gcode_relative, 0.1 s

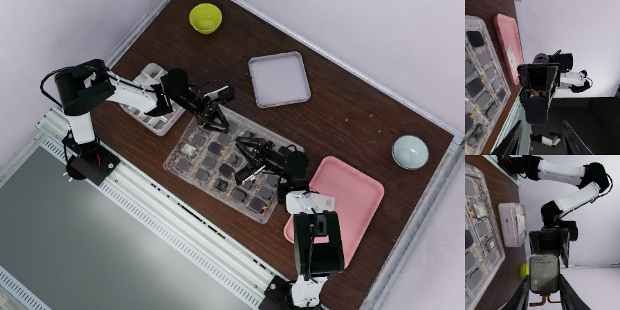R 265 -3 165, -9 100 -1, 2 1 100, 33. L 275 55 178, -4 -100 -3, -5 -3 100, 46. Camera -17 -179 1175, 23 16 -96, 58 -81 0

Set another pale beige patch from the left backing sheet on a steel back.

T1 G91 G1 X-5.0 Y3.2 Z-3.9 A-2.1 B3.2 C-1.7 S22.9
T2 G91 G1 X0.6 Y13.3 Z-2.8 A4.0 B-0.7 C0.1 S45.5
